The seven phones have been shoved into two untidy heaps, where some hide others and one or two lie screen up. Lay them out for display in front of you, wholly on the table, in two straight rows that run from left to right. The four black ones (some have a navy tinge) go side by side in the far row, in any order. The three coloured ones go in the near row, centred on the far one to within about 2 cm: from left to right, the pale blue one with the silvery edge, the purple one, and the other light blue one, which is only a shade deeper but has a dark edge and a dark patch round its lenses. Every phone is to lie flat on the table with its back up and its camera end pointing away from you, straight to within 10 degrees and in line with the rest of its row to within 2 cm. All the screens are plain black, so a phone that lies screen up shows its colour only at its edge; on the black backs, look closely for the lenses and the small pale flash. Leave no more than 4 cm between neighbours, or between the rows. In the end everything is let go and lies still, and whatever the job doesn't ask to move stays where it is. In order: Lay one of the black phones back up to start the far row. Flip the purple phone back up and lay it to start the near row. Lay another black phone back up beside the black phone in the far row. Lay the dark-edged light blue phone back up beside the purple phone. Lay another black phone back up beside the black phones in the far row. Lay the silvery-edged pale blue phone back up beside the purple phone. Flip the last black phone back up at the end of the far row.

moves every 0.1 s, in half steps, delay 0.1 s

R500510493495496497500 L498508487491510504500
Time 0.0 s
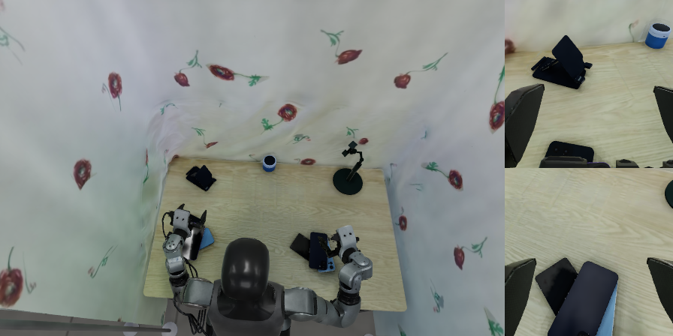C561 R576762326470559575595508531082e578757262 L455764351528530591596497472082e449775278

R498518487491494495500 L497516475481522507500
R496522483488490493500 L495522466473528509500
R496520483488488493500 L498522466471530508500
R498520485487488490500 L498520466473530509500
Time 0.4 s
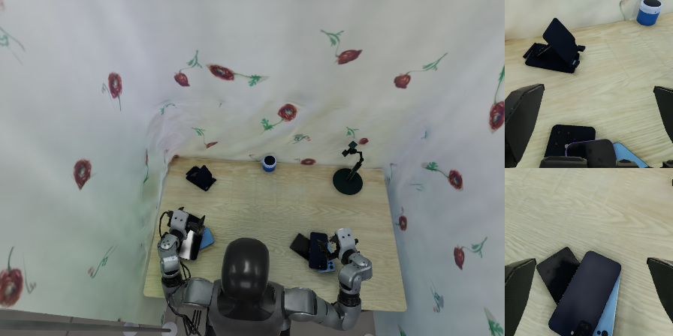C561 R575766324469565569593508535082e578755260 L454767346538544581591499458082e442771277

R498518487487488490500e513474480 L497520467475528510500
R498516487487488490500e513472482 L498516473477528511500
R496516488488488493500 L499514476478528512500e455448489
R496514491491490492500 L499512476477528514500e459446491
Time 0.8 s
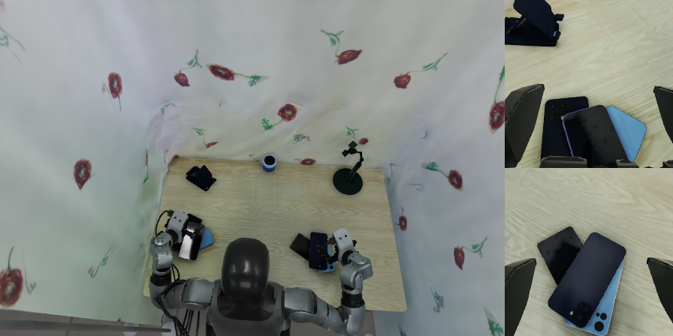C561 R575770321468572561591506541082e580752257 L453771340546560566582499443082e434763275

R499514490492490490500 L499512476480528513500
R499514490492490490500 L498508480483526513500
R501512491490490489500 L495510481484526514500
R502512492490492489500e510474495 L494508482485524517500
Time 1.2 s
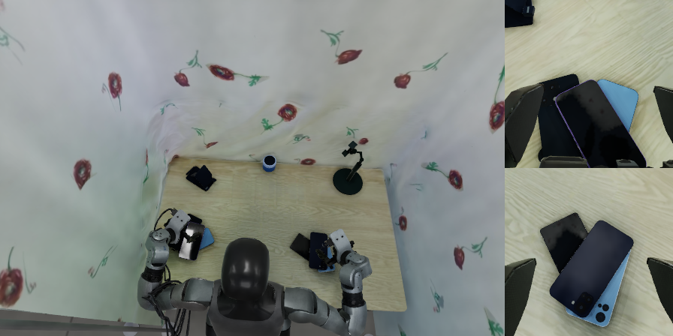C561 R574772319467577554589505546082e581749256 L453774336551571549571498430082e428755274

R504512490490492489500e510474495 L493508484485522517500
R499510490491492492500 L492506486487520518500
R500508496494492491500 L491504488490518517500
R502504497497494493500 L493502493495512511500
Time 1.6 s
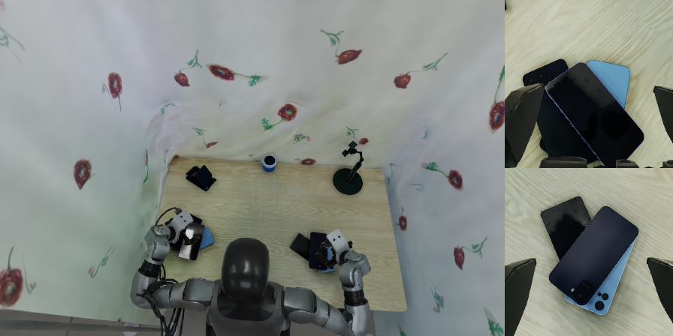C561 R574775317469583547587504550082e582746256 L453776332549580534560497420082e425748275

R502504497497494493500 L491500495495512511500
R503506495495494492500 L493502493494514513500
R503506495494494491500 L491502492492516516500
R503506495494492491500 L491502492493516515500
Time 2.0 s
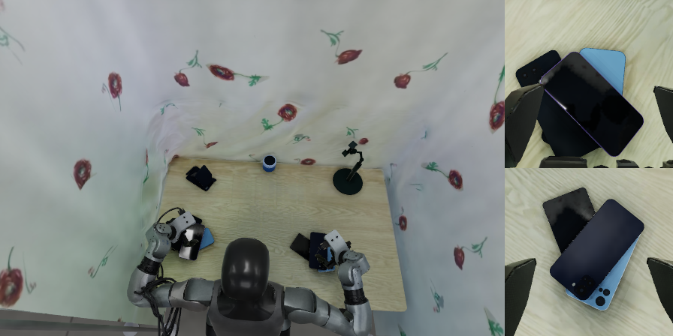C561 R574776316470585544585503552082e583745256 L453777331546584527554498416082e424745276

R504502498497496493500 L492498498496510510500
R504500500 L494496501
R506498501 L495494504
R506498501 L494492506
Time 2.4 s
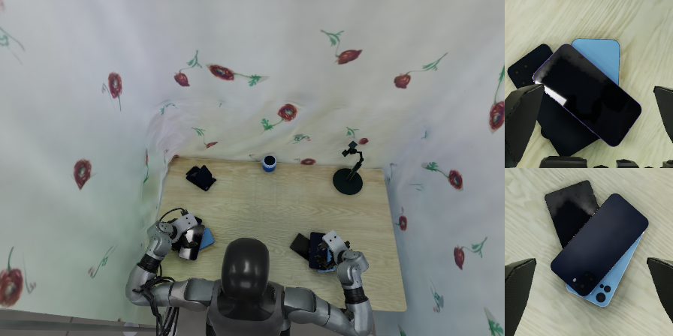C561 R573777315470586541584503555082e583744256 L452778329544587521548497412082e424743277

R508498502 L493492507
R507496504 L493492507
R505498503 L494494506
R503498502 L497494505
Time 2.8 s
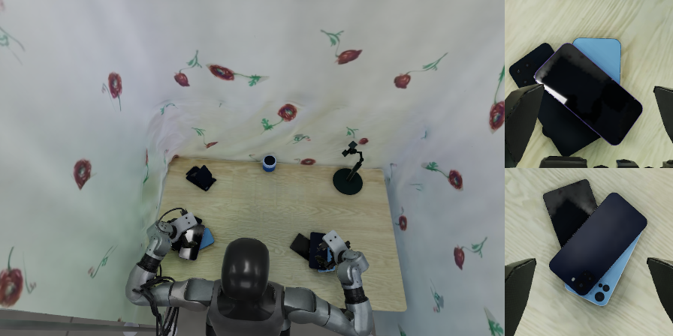C561 R574777315471586541584502554082e583744256 L452777329543587521548497413082e424743277

L499496502
hold
hold
hold
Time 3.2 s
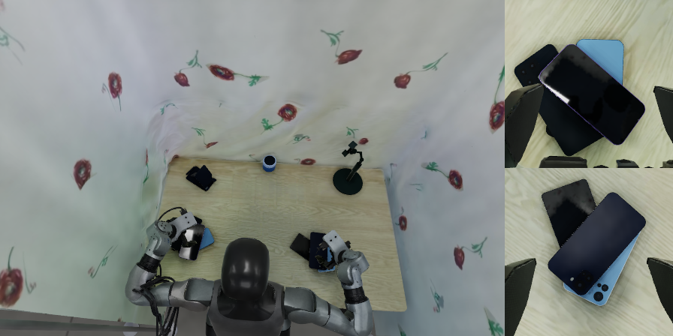C561 R574777315471586541584502554082e583744256 L452777330543587523549499413082e424742278

hold
R500506507499500497500 L500504500497514505500
R500512512498502496500 L502506501492530509500
R499520513495504497500 L502510501490542513500
R501524510490508496500 L501516498488544512500
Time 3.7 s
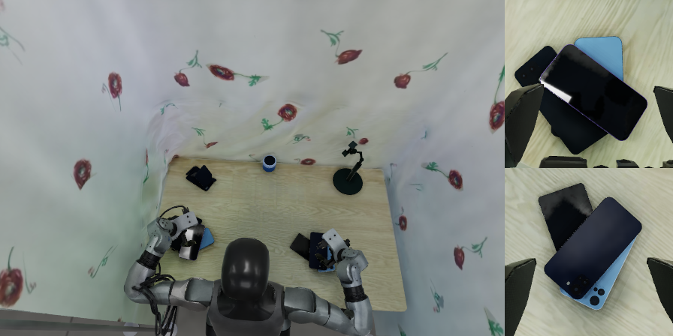C561 R574777318473587542584500554082e584744258 L452776331541590514536499407082e424739280

R501524510489512495500 L500518496488544512500
R502524508487512494500 L500518496489544514500e505468529
R501524506486514496500 L499520494490542517500e507478530
R500524504484514495500 L499522490488542516500
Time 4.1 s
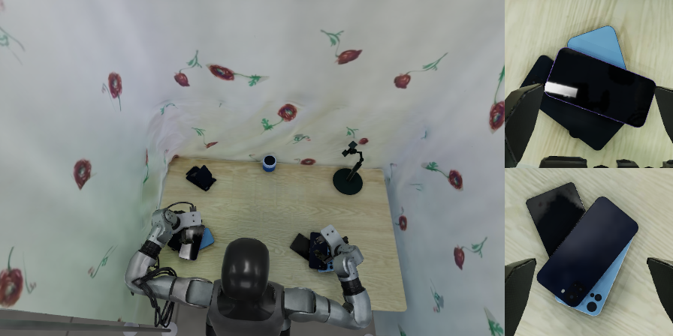C561 R574780321478589539587499549082e584745264 L452777332535594501509498400082e425735286

R500524504484516495500 L499524490489542514500
R499524502482516496500 L497522493491544515500
R500524500480518495500 L495518497494544517500
R500524500480518495500 L496514500496544518500e509496527
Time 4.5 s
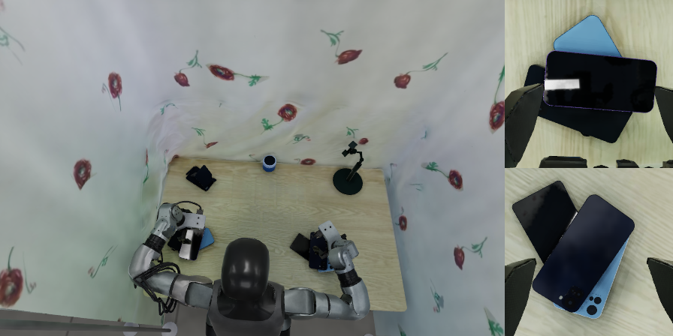C561 R574783323485593535591499541082e584744270 L452780331525596489483493402082e426736291

R501524498478518494500 L497514498497544520500e509486524
R494524494478518498500 L498516496496544518500
R488522493477518500500 L497520493497544517500
R486524492477518502500 L499518497499544516500
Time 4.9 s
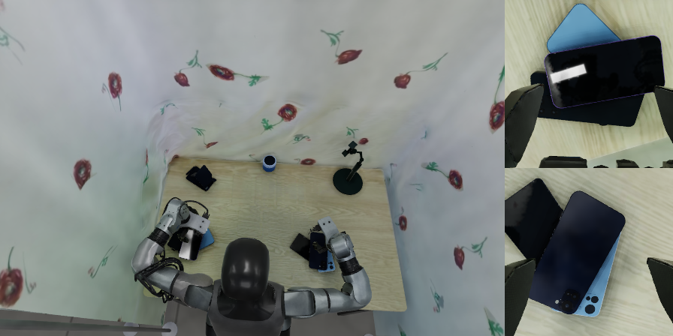C561 R576785325494595529595497532082e585740277 L452781332512598485462491408082e428734295

R491520492477516500500 L500516500501544514500
R494522491477516500500 L502512504502544515500
R495520492478518498500 L501512503504544517500
R496520491478518498500 L502512501505546515500
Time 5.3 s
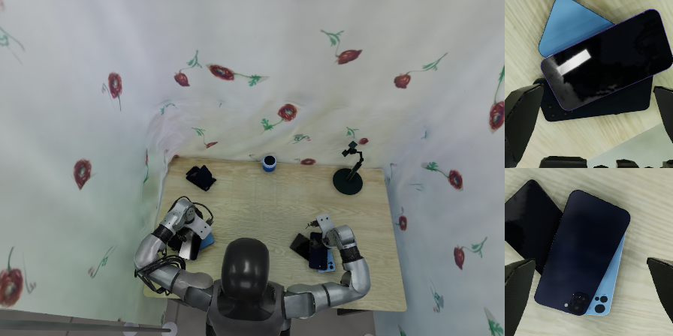C561 R575787327499598519598497521082e583736284 L451784332497599486439487422082e429734297

R493518493477516500500 L505510503508548514500
R494516494477516500500 L506508506509548512500
R494516494478516501500 L507508507512546512500e504486509
R495516492478516501500 L507508507512546512500e505482508
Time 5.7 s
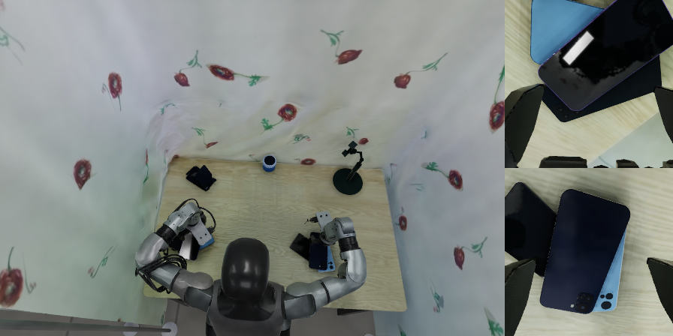C561 R575790327502600508599498511082e581734290 L451785333485599493421484441082e430734298

R496512495480516502500 L505512503509546512500
R497510498481516500500 L503518499507546511500
R498510496481516500500 L504512505511548509500
R497510498480516502500 L506510506514548508500
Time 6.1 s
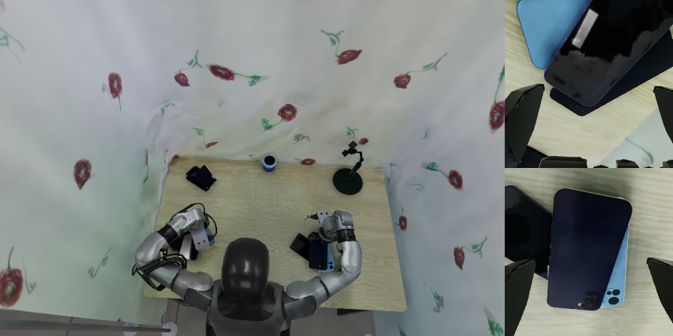C561 R575791328502600498600498501082e578733296 L451787334479598505409482463082e430732299

R497508498480516502500 L506510506514546508500
R499510497481516500500 L507510504514546508500
R506510494483514497500 L507510504515546507500
R507508497485514498500 L507510504515546507500
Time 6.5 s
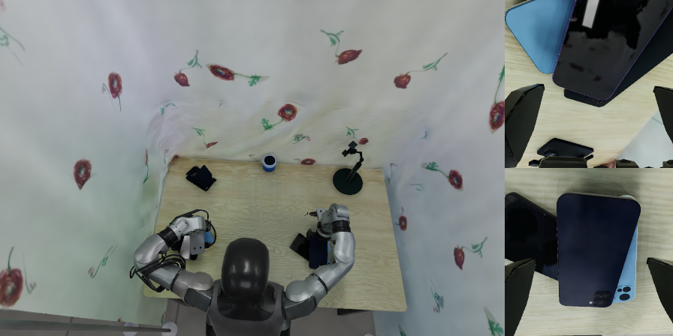C561 R574793329500599488600499492082e573732302 L451789335477595520403480486082e429732297

R506506499489510498500 L506510506514546504500
R508506498490508496500 L507510507515548502500
R506504499495504497500 L506512506513542501500
R504502500 L509512505513538501500
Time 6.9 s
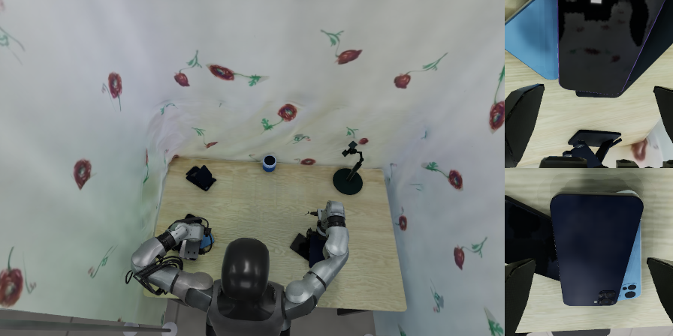C561 R574795328499599483599498487082e570732305 L451791336482592534403478510082e428731294

R503498502 L507508504509524501500
R501500503 L505508503504512500500
R502502504 L504510500
L503510499
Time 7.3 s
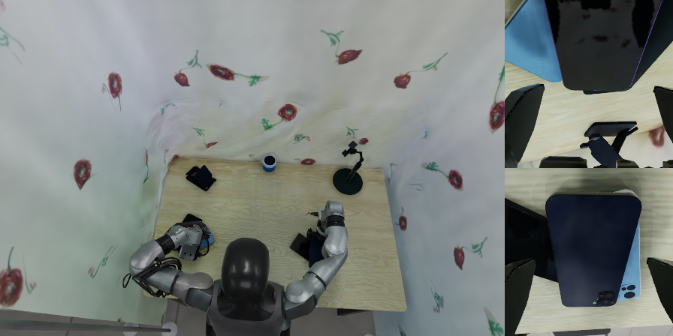C561 R574795328499599483599498486082e569732306 L451792336485591539405476519082e427730293

L504508498
L506504499
L507504497
L507504497
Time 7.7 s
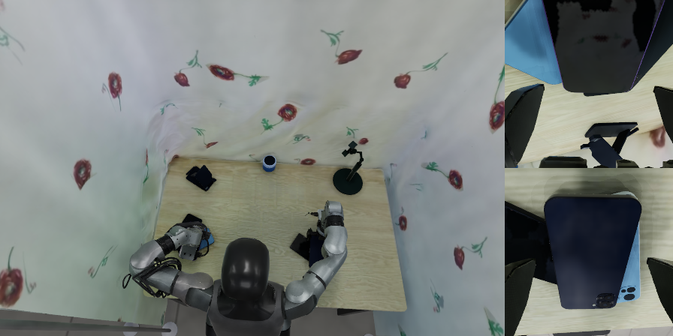C561 R574796328500598482599498487082e569732306 L451793336485591539405476519082e427731293

L506504499
hold
hold
hold
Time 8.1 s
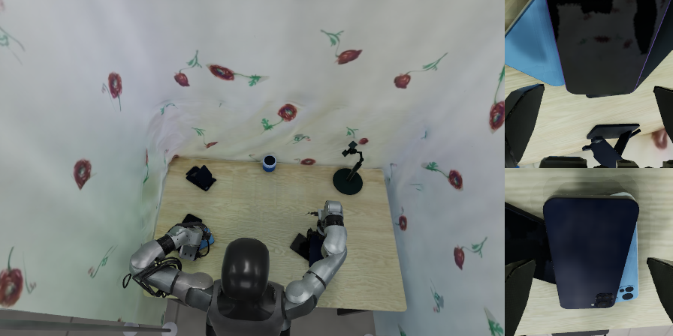C561 R575795328501598483599497487082e569732306 L452793336486591539405477519082e427731293

hold
R498500496 L497500501503498499500
R497502493 L492502502507496500500
R494510494502502501500 L489508503507496500500
R493514496 L492514502
R496516500 L494516501
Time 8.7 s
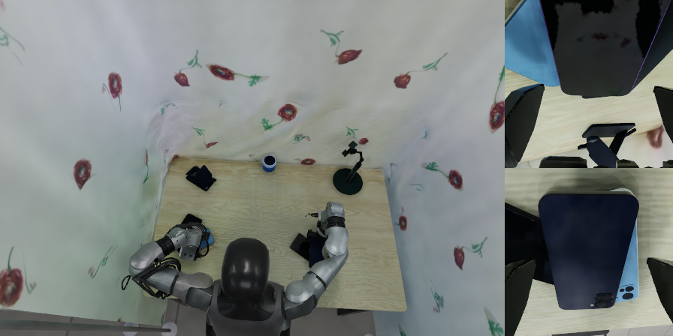C561 R575797327501598482599496486082e570733305 L451795337486590541404477517082e427731293

R498516503 L494516501
R499512502 L494512501
R503512499 L494512501
R504514498 L496514500
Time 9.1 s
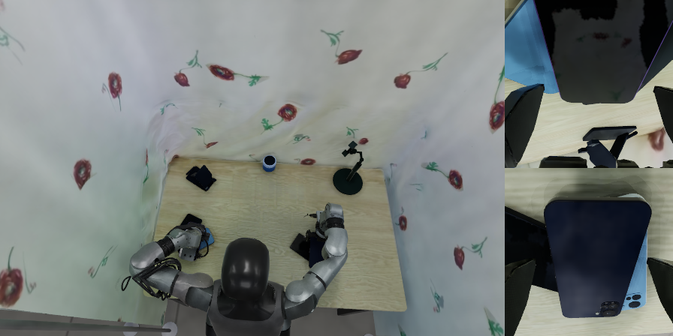C561 R574799328500599483599497486082e570734305 L450797337486590542404477517082e427732293

R504512498 L496510500
R507512497 L496510500
R505512496 L496512500
R505510496 L496510500
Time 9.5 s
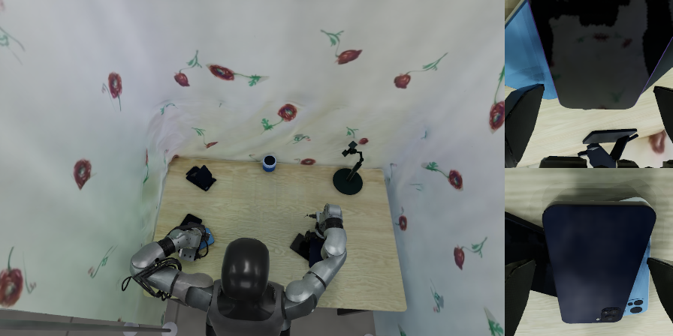C561 R574801328500599483599497486082e569735305 L450799337486590542404477517082e427733293

R504506498 L497506501
R504504498 L497502498
R504502498 L498502499
hold
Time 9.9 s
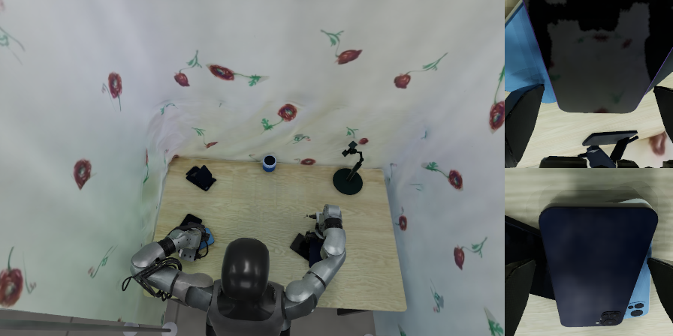C561 R574801328500599483599497486082e569736305 L450799337486590542404477517082e427733293

R504502498 L497502498
hold
hold
hold
hold
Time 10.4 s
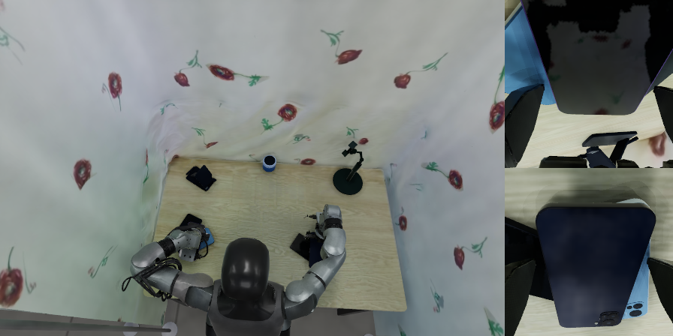C561 R574802328501599483599497486082e569736305 L450799337486590542404477517082e427733293

R500500500500500500460
R500500500500500500460
R500500500500500500460
R500500500500500500460
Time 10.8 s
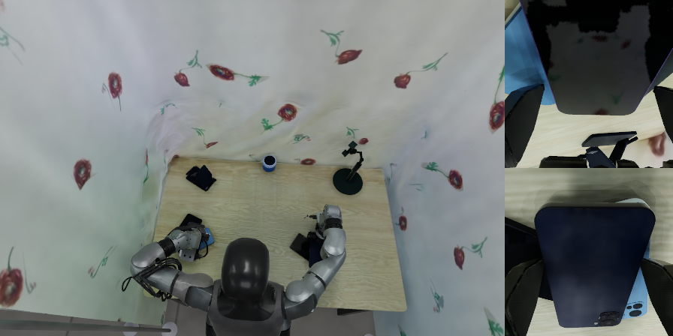C561 R574802327501599483599497486070e569736305 L450799337486590542404477517082e427733293

R500500500500500500460
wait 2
R497476501500496500490
R497454501
R487452506500478504490
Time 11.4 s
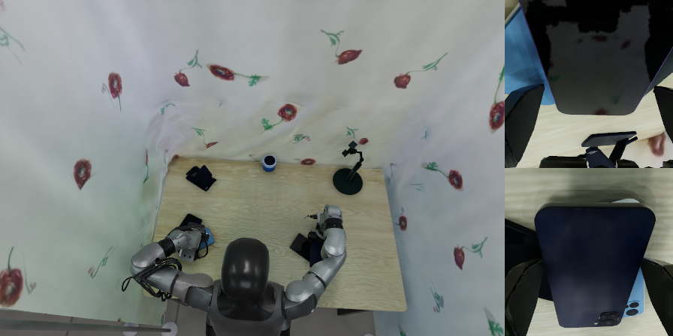C561 R576799327503599483599495486070e569734305 L449799337485590542404477517082e427733293

R478466512499464506490
R488482512498456499490
R496492507498462496490
R493496507498468499490
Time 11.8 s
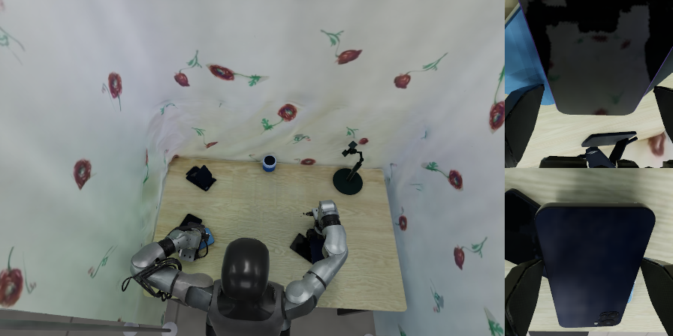C561 R572795329503599483600498508070e569730306 L449799337485590542404477517082e427733293

R494496513501468498490e493476507
R493496512501466498490e491474506
R492498509500468500490
R494500501497482501490
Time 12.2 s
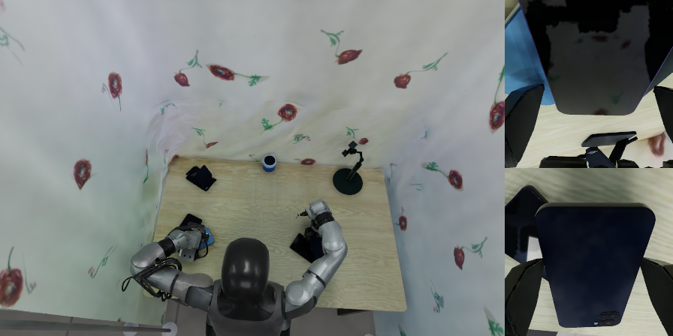C561 R570794331506599485596499529070e568728307 L449799337485590542404477517082e427733293

R502498504501492498490
R500496504
R499496506
R500496504
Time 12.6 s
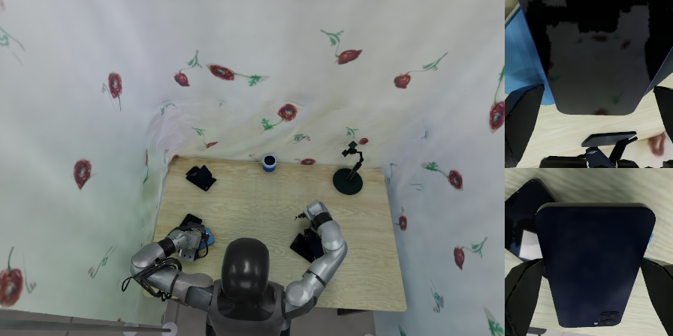C561 R570794331507598484595498532070e568727307 L449799337485590542404477517082e427733293

R498496503
R498496503
R498496503
hold
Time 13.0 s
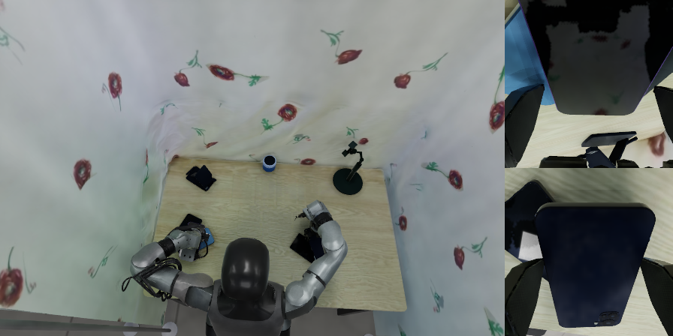C561 R570794332507599485595498532070e568727307 L449799337485590542404477517082e427733293

hold
hold
R495498504500484500490
R489498510499468502490
R491500515498454499490
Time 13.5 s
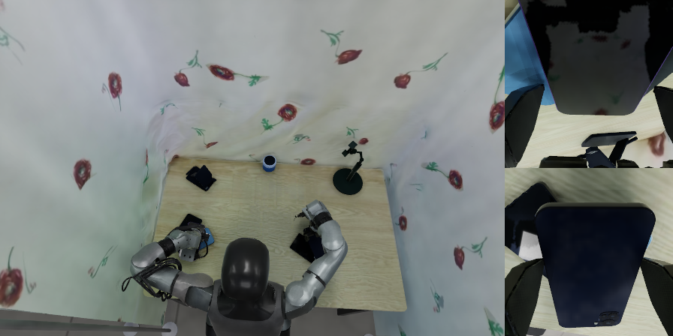C561 R569793332507599486592500539070e567726308 L449799337485590542404477517082e427733293

R492504516499450497490
R491504515499450497490
R489504514499450497490
R489504514499450497490
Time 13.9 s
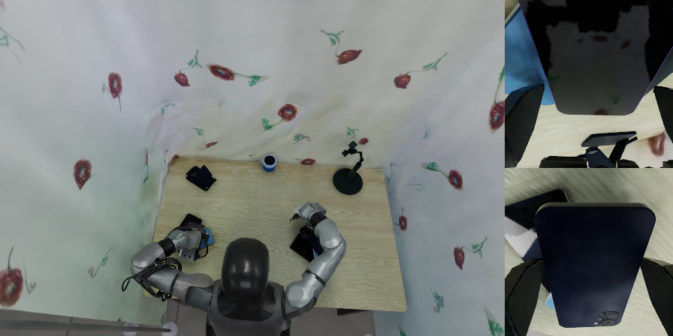C561 R567793335511599488578499563070e566724308 L449799337485590542404477517082e427733293

R489504514499450497490
R490504517499448497490
R487504518500448500490
R487504518500448500490
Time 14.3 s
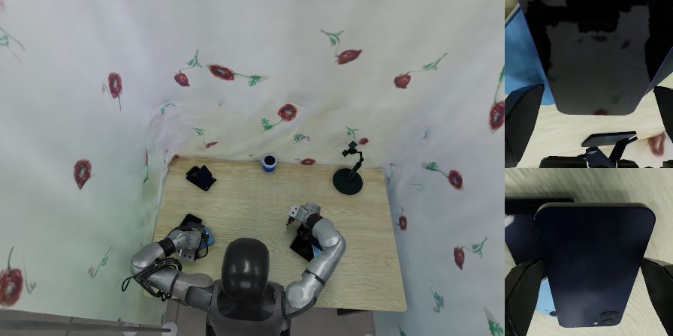C561 R564794338514599492556499583070e565723309 L449799337485590542404477517082e427733293

R487502518498450499490
R488502516499450497490
R488504516499448497490
R486504515498448499490
